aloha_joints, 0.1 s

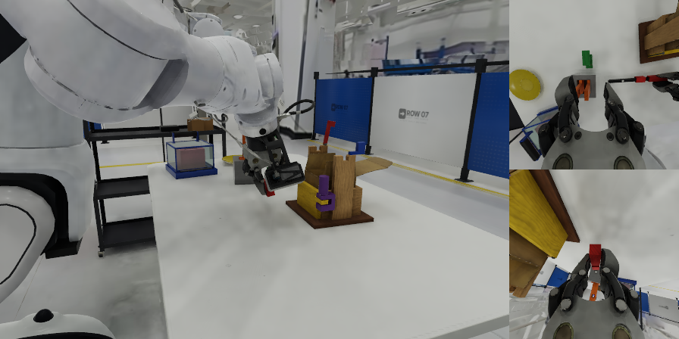R joints -48 -53 31 -97 121 30 -59, 426 -98 56, 26 32 -91, -96 16 -22, 18. L joints 5 -50 5 -106 -1 50 -43, 482 115 179, 49 -16 -86, -24 -97 4, 45. Camera 161 -746 267, 33 91 -24, 94 -34 0
[0.086, -0.866, 0.083, -1.846, -0.020, 0.879, -0.753, 0.44, -0.829, -0.924, 0.540, -1.689, 2.110, 0.519, -1.027, 0.18]

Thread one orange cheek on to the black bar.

[0.348, -0.724, 0.041, -2.069, 0.171, 0.979, -0.355, 0.48, -0.942, -0.816, 0.494, -1.903, 1.805, 0.336, -0.937, 0.00]
